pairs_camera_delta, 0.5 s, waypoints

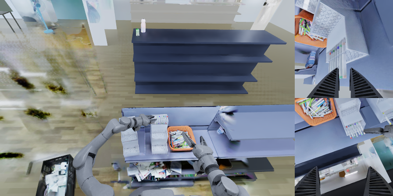R 283 237 843, -8 -42 91, -94 -27 -21, 119. L 60 177 1161, 67 0 75, -60 -59 53, 27. Camera 1309, 2 -70 -71

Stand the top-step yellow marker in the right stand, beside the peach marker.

L: position x=-198 y=+1 z=-51 rotation rx=-0.3 ry=-2.8 rz=-5.2 grip=+2
